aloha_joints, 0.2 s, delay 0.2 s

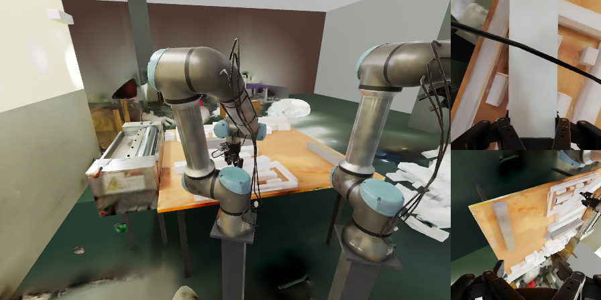R joints 16 -89 79 -44 -50 -98, 393 -494 432, 50 61 -61, -35 79 51, 88. L joints 78 -104 143 -128 -90 32, 320 303 60, -1 0 -100, 70 72 -1, 60. Camera -648 123 597, 90 21 -39, 22 -98 -1
[1.365, -1.810, 2.495, -2.241, -1.573, 0.562, 0.69, 0.280, -1.547, 1.375, -0.768, -0.866, -1.716, 1.00]

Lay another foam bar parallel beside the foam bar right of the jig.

[1.364, -1.857, 2.463, -2.164, -1.573, 0.561, 0.23, 0.280, -1.547, 1.375, -0.768, -0.866, -1.716, 1.00]
